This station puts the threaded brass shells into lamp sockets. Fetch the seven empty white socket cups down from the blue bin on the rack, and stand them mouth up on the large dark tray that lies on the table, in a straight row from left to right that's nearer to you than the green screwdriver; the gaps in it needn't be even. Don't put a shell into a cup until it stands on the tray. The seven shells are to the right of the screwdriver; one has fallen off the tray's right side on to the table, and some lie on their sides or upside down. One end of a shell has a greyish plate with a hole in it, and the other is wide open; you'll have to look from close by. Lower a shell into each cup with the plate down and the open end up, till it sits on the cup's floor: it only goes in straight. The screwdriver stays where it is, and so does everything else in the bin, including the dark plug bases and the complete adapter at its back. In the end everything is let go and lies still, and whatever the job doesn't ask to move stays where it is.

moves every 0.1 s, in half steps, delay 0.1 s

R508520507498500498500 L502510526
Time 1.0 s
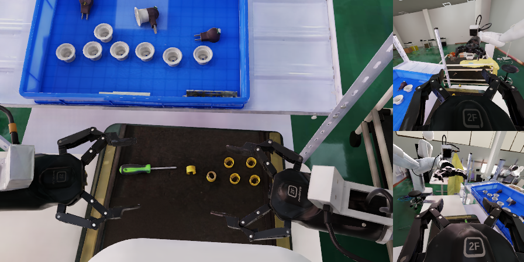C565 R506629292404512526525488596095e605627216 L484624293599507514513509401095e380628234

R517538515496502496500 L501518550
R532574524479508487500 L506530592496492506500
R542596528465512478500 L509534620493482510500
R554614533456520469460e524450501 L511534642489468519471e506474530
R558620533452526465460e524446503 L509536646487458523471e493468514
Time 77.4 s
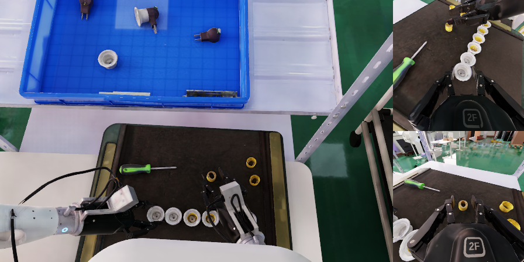C565 R512741332465540585592500538043e563663208 L476745301572567520541484410047e401647238

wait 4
R500518504 L498510500
R500536506 L496518500
R498544506 L502512500500498500519
R494538506 L508498504500500498519
R494520504502498498468 L502500500500502500516
R492504500502498498468 L502500500500500500505
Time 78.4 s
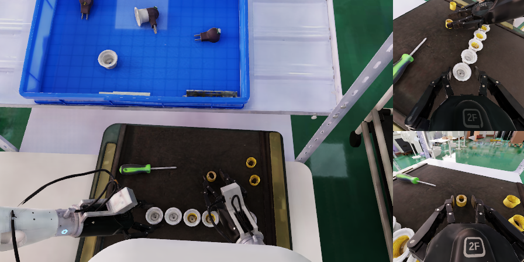C565 R512748333465540585592499539030e558663215 L475746301572567520541483410065e402648238

R494500500500498500477 L506498502
R498502498500500500487
R500502498500500500487
R500504498498500502487
L502472502
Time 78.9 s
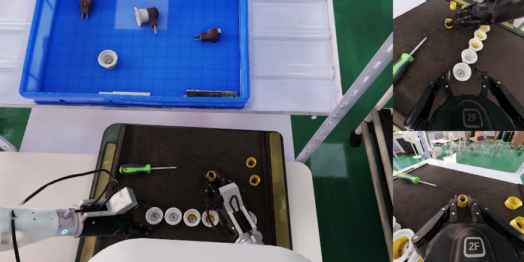C565 R512748333464540584592500539025e558663213 L476746301572566520541483410065e399646237

L502446502
R507484484498500496490 L492410504
R512468469496500494490 L484388503
R528460436479490483490 L481364515504500504500
R539462411464480468490 L480358525504498504500
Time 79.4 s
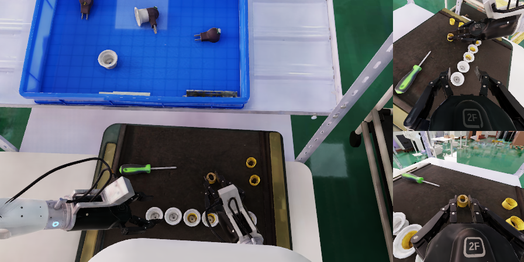C565 R513743326464548580590495543025e570659210 L476719303572566521543481411065e389637236

R536466408454462473490e626440498 L476356534506496504500
R538472405447448479490e658384589 L474358540506494504500
R537478418436458476490e609382644 L471362550506494506500
R525488422430470468490e529398673 L469362558504492504500
R528490432439482450490e459424675 L468364572506488506500
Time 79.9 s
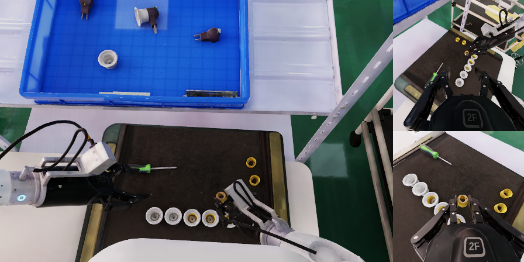C565 R518740311459580544575503566025e583647220 L471688312569567526548483414065e381623239

R528492436448490437490e404436670 L465370580508484506500
R533494418462482432490e390448635 L462380595512480507500
R538496405472474438490 L456392603513474509500
R544512401469470454490 L457410615517470509500
R533514414466470468490 L459424623519470509500
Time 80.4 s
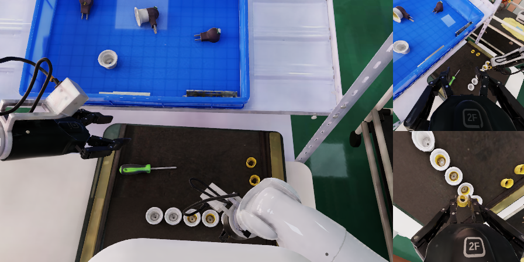C565 R528741287504600505558494581025e564633251 L459660339555568548569495428065e383610248

R526516440473484480490e450462539 L458454631519470509500
R512516459479492489490e466464530 L460472637518470507500
R509518487492498496490 L466508634514474503500
R502524498 L474532632510480503500
R502530500 L483560611504488502500
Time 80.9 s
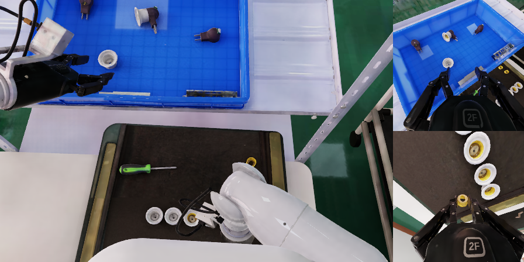C565 R530746280511599493552500585025e555629257 L448659373538563567583508446065e392608257

R504530500e490496505 L494570595502494500500
R502518502500500498521e493486508 L500562564
R500504504500500498521 L507546542
R500498506500502500517 L509520519
R502500502 L508504506
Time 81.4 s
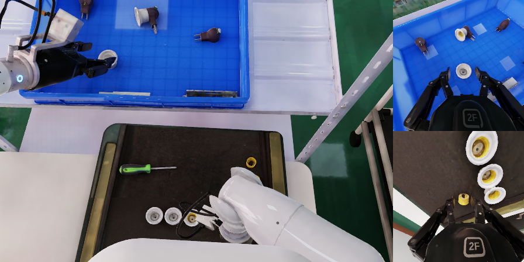C565 R530749279511599493552500586044e558628256 L446671385537563568585508447065e402610264

R504486502506502508500 L506494502
R504472502511502515500 L502496502
R514468499512500537500
R514470497511500555500
R524480495516504561500
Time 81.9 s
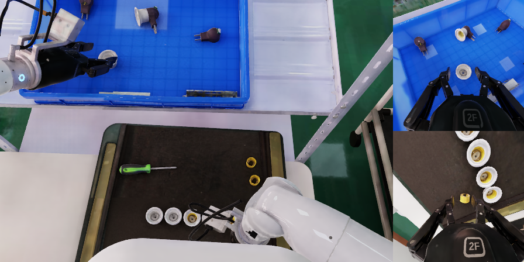C565 R530742279480598502548508588044e581628241 L447670385537563568585507447065e403610264

R514488497522504561500
R514494497531510554500
R516496503539518548500
R516498497541518544500
R516498503541520546500e487570351
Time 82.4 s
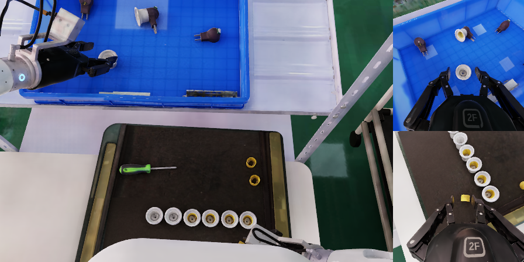C565 R530741277444579526546503589044e603632211 L447670385537563568585507447065e403610264

R520500507535520542500e459582390
R522502505531518542500e442588429
R518498505520514531500e453562459
R512492507511512519500e473534480
R500494506500508508500
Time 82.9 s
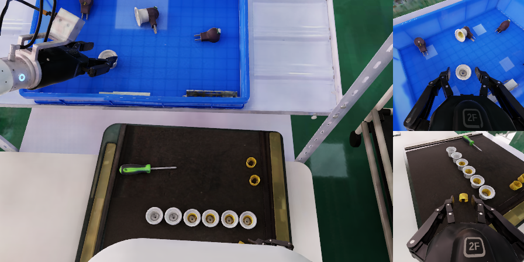C565 R533741278431559543552499585044e598643196 L447670385537563568585507447065e403610264

R498496504
hold
R504504496
R502504498
R502502498
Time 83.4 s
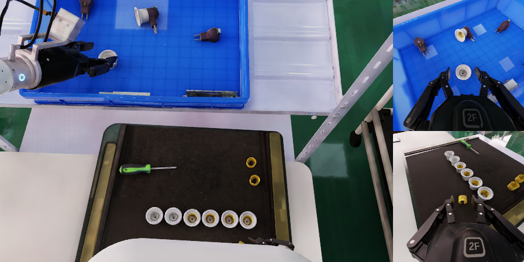C565 R533741278431559543553499585044e598644196 L447670385537563568585507447065e403610264

hold
hold
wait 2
R500518502 L504518504
R500536504500502500500 L509536509
R496540504 L510550507
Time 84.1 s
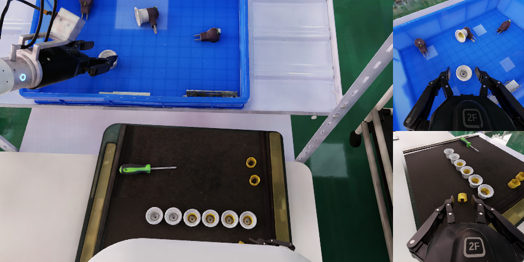C565 R534745278432559543553499585044e596645197 L447672387537562569585508447065e404611265

R494534506502504502500 L510550505
R496516508502504502466 L508530504496500498467
R494502504500502502466 L504514498496500498467
R498496506500500502475 L504500500500500498476
R498498504500500502490 L502500500500500500485
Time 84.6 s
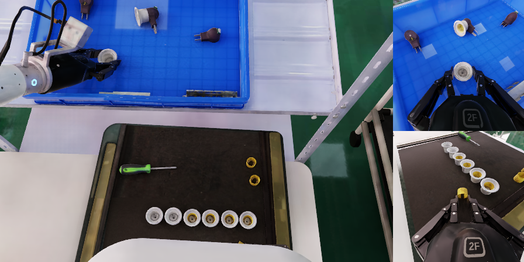C565 R534749278432559545555499584021e592649199 L449678388538563568585507447048e408612266

R498498504500500500490 L498504498500500500485
R498498502500500500490 L496504496500500500485
R490482505502496498490 L497480490
R480464507504496496490 L497454486
R463452516529474478490 L498418462500504504490
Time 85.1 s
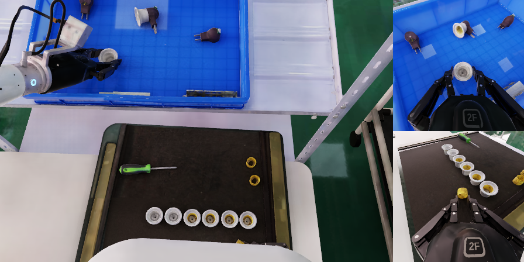C565 R531745280432558545554498584021e594647199 L449674386538563568585505447048e404611264

R455456519548452459490 L498392440498508504490
R451462523553442455490 L498404406498518506490
R453468525557440452490 L499426382496524506490
R453478525557438454490 L500478364492530506490
R451480523555436457490 L502508362492532506490
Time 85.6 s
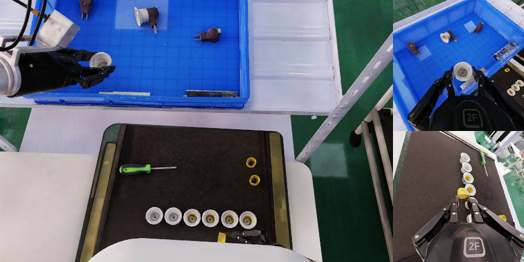C565 R518737284435564540497445583021e598643200 L452656361547567558574506433048e391606257

R454484527556436459490 L504548364492530504490
R447486523556432461490 L506570367492528502490
R449490523552432465490 L504596375492526502490
R447490523552430465490 L505606383492526502490
R451494521550432465490 L508618395492522500490
